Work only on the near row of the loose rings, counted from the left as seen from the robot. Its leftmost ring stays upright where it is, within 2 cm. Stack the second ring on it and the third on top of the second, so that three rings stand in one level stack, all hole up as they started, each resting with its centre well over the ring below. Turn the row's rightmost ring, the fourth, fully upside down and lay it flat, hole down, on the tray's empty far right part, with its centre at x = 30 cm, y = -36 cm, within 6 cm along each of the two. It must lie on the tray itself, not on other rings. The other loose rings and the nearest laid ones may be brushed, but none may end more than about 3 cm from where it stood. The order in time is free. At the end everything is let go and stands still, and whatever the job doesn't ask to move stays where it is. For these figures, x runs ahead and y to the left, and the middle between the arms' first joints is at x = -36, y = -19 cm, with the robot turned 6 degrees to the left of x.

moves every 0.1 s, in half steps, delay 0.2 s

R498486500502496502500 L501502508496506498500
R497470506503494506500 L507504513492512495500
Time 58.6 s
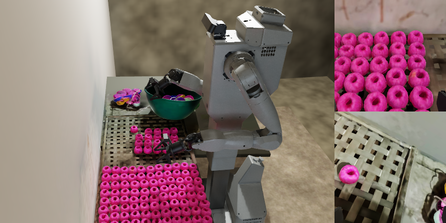C534 R467771692420560493464463586089e608784687 L481791566408539489488499599089e639778589

R493442505509488511500 L511506529487530493500
R487412505512482517500e464508533 L514508536481538492500
R489432509509488513500e471506509 L514506522483528492500
R495444506508486517500 L516506522483528492500
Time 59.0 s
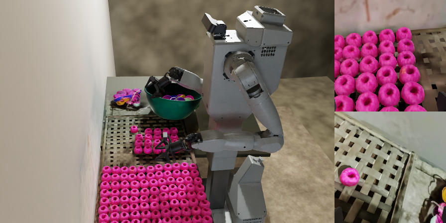C534 R466766691419558489460459582089e607785690 L482792571408540500501504600089e640777582

R502468498507488511500 L510504521488522495500
R506462499511484513500 L513506529485528492500
R506472505509490511500 L510504515486520495500
R506474503512482515495 L511504525484528494495
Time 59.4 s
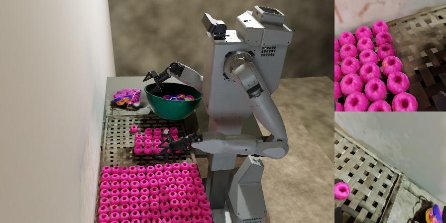C534 R465755690415550483456451575089e603786693 L484793578412545514521513597089e641774567

R506486503509486511495 L508504521488522495495
R508484503512480515492 L511504529485530492492
R506486505509486513492 L506500517486522495492
R508484505512482515492 L509502527483532494492
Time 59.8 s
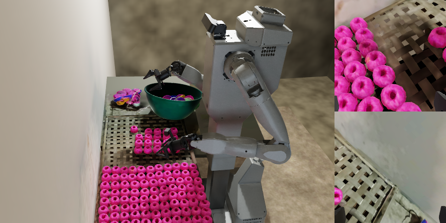C534 R465750688413543476453442566083e605785698 L487795583417550525539519590083e640772555

R508476499516472522492 L512504535481538494492
R508484501512480515492 L511504529484530494492
R510484503514482516492 L508502521481532494492
R513476495518474524500 L510504535477542492492
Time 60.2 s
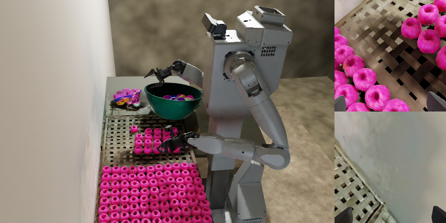C534 R466746687413534465452431554069e608784705 L490796591427557539560524577070e634768541

R515474491519466526500 L515506552475552489495
R514476499522468524500 L506502535471550493500
R513474495521466526500 L504500537472550495500
R515472491519466528500 L506502541473552493500
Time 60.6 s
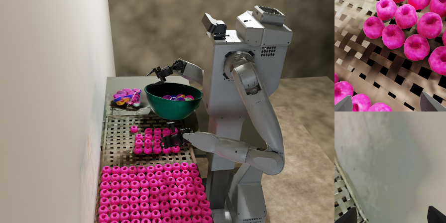C534 R469743685415526454454420539063e610782713 L494798600443565549579527556060e624764527

R515474493521466526500 L506502541475548493500e396484459
R508486499512482515500 L499500528478536496500e414490473
R508482499512482515500 L499498528480536496500e415492481
R506486499509486513500 L496496520484528498500
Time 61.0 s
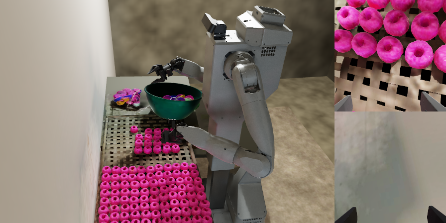C534 R471737683425517437464408517063e609779726 L498799608462575554592528526060e608761517

R508480499512480517500 L494496521484528498500
R506484501509486513500 L494498519488524499500
R506478499512480517500 L495498526488526497500
R504482498509486513500 L492496519488522499500
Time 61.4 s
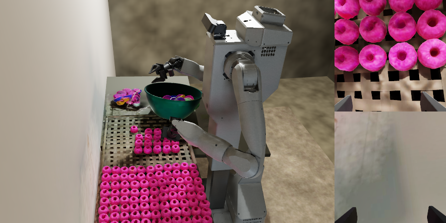C534 R473735682432515428472404506063e607777732 L500801614480583552597525498060e593760515

R506478499512480517500 L497496530488526499500
R504482500509486513500 L493494525490522499500
R506476499512480517500 L497498532488526497500
R504480498509486513500 L493496525492520499500
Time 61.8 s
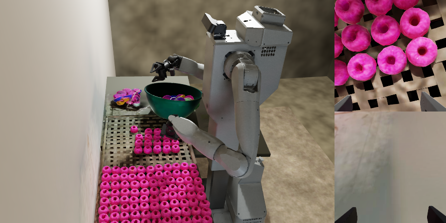C534 R475733680439514422481402498063e604776738 L502802617490588547596521481060e583760516

R504478496512480517500 L498496538488530497500
R509476493518472524500e460464572 L503500547483542494500
R507474491519466530500e449454587 L508504555479552492500
R507476489523464531500e441448588 L496498560481552494500
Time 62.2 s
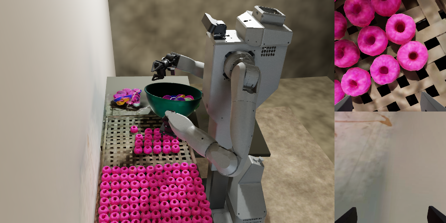C534 R476730679450513415493401489063e598773745 L505803622506592539590512458060e571761520

R502482480518476520500 L493508550486536499500e407492543
R497478472511488511500 L495520546492518501500e435488527
R497484472503496506500e472468541 L496520522496506502500
R496490479e483460550 L495518508
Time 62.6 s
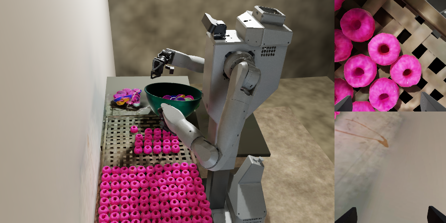C534 R476727676464517408512403477063e589765759 L508806633521595523572501431060e554762530

R499498494 L497512506
L500506502e490492495
R502496502 Le490490495
R502496502 L496498502
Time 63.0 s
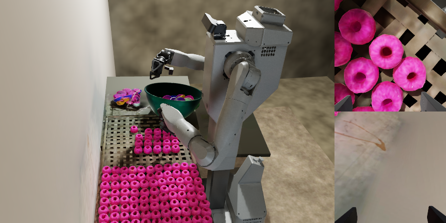C534 R475725672465518408515404476063e585761765 L507809634521595521571500430060e551761530

R502496502 L490496499
L494498499
hold
hold
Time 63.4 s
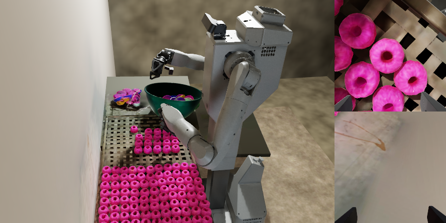C534 R476725672465517408515404476063e585761765 L508809635521595521571500430060e550761530

hold
L504518504
L507538509
L516566516
L524588521e510516517
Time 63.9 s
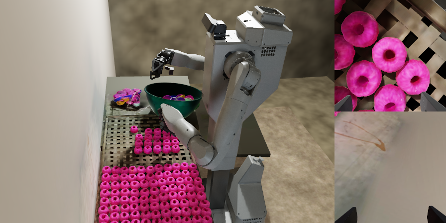C534 R476725672465517408515404476063e585761765 L507811635520596521572501430060e550761531

L527582527e508518521
L518566522
L506540517502500500495
L507526513500502500495
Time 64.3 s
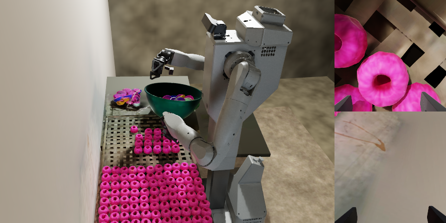C534 R476725672465517408515404476063e585761765 L511827637521596520572499430060e553764533

L505512509500502500492
L501504506500500500492
L502500504500500500492
L500500504502500500492
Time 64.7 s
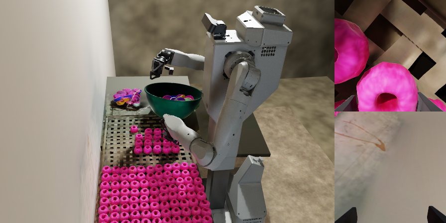C534 R476725672465517408515404476063e585761765 L511831639520596521572500430050e553766535

L500500504502502500492
L502500502500500500492
L502500502500500500492
L502500502500500500492
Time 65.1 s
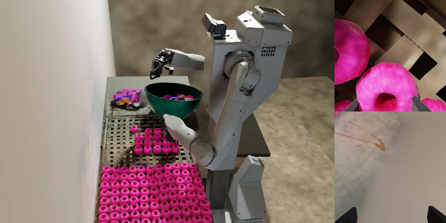C534 R476725672465517408515404476063e585761765 L511831639520596521572500430039e554766535

L500500502500500500492
L502500502500500500495
L502500502500500500495
L500482500500500500506
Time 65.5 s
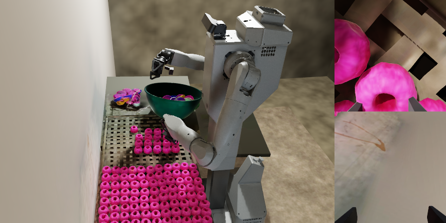C534 R476725672465517408515404476063e585761765 L511831639520596521572500430033e554766535

L500466500
L499442494
L497424486
L493444451
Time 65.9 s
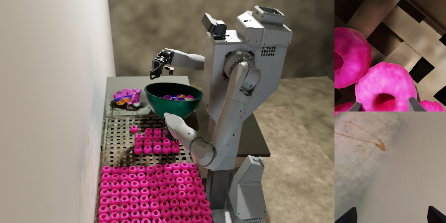C534 R476725672465517408515404476063e585761765 L513828640521596521571500430033e553765534

L496476419
L500514422
L504534440
L507530475e508490483
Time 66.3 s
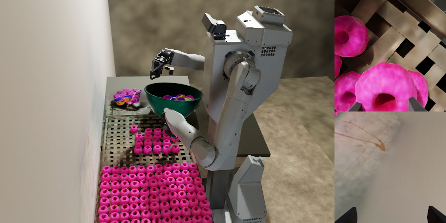C534 R476725672465517408515404476063e585761765 L511817635519596523571502430033e553761528

L505520494e499494494
L502508496
L492498497
L492498495
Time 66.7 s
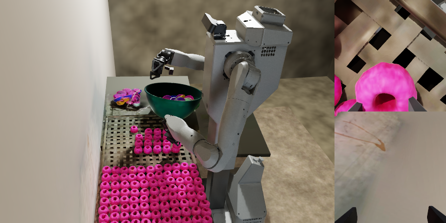C534 R476725672465517408515404476063e585761765 L514824627521596521571499430033e557759524

L496498498
L496498498
L496498498
L496498498
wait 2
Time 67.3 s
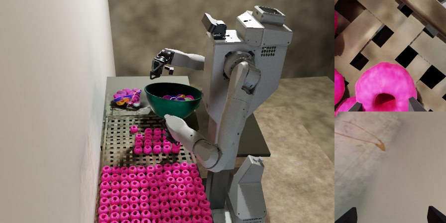C534 R476725672465517408515404476063e585761765 L513824627521596521572500430033e556759524

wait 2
L498502496
L495502491
L495504493
L497506494
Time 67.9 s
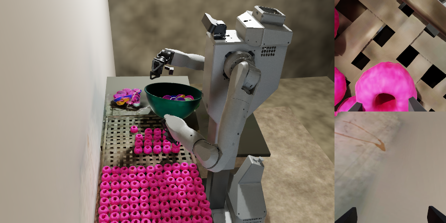C534 R476725672465517408515404476063e585761765 L513823627520596521571500430033e556759523

L500508496
L502510496
L502508496500500498527
L500504496500500498527
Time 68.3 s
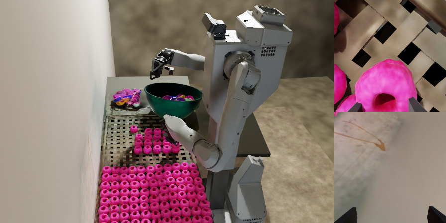C534 R476725672465517408515404476063e585761765 L512824626520596521572501430033e556759523

L502504498498500500517
hold
hold
hold
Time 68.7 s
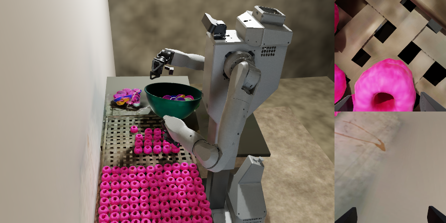C534 R476725672465517408515404476063e585761765 L512824626521595522571500430059e556759523

hold
L496484496
L493464491
L485438486
L475416485
L471438529504512498500
L472466576507526495500
